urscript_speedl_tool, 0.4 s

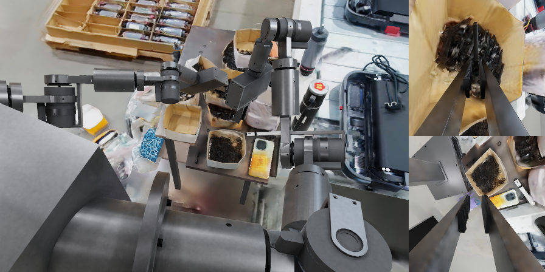R 106 833 583, -17 95 -24, 64 30 71, 17. L 57 955 797, 57 75 33, 82 -55 -17, 9. Camera 1079, -1 85 53, 100 1 0

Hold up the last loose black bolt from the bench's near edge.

speedl(in_tool([0.000, 0.000, 0.000, 0.00, 0.00, 0.00]), a=5) # right
rq_move(209) # right
speedl(in_tool([0.000, -0.001, -0.003, 0.00, -0.02, -0.01]), a=5) # left
rq_move(192) # left
